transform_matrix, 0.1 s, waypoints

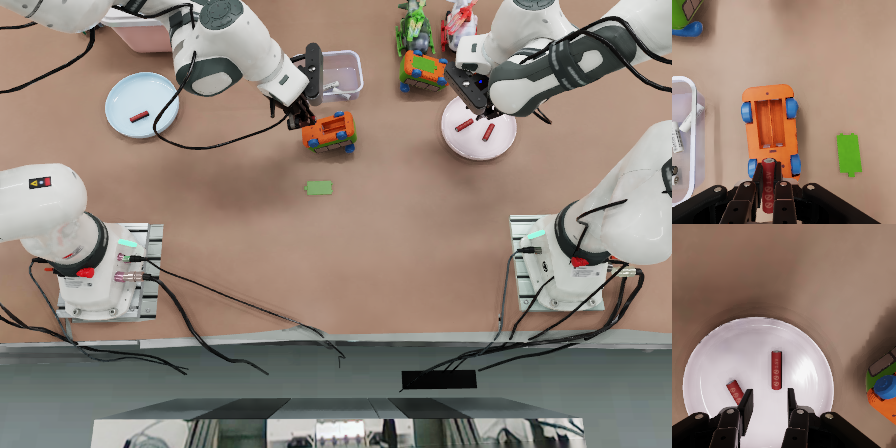R 314 -350 79, -1 -1 -100, 86 51 -1, 35. L 280 45 119, 0 -34 -94, -100 1 0, 13. Camera -242 -14 1030, 28 0 -96, -2 -100 -1
right matrix: -0.513 0.858 -0.010 0.314 0.859 0.513 -0.010 -0.350 -0.004 -0.014 -1.000 0.079; gripper: 0.035
left matrix: -0.014 -1.000 -0.003 0.280 -0.940 0.014 -0.340 0.045 0.340 -0.002 -0.941 0.119; gripper: 0.013

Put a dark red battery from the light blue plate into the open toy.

right matrix: -0.509 0.860 -0.018 0.317 0.861 0.509 -0.005 -0.346 0.005 -0.018 -1.000 0.053
left matrix: 0.041 -0.999 0.019 0.276 -0.904 -0.045 -0.425 0.008 0.426 0.000 -0.905 0.118; gripper: 0.000
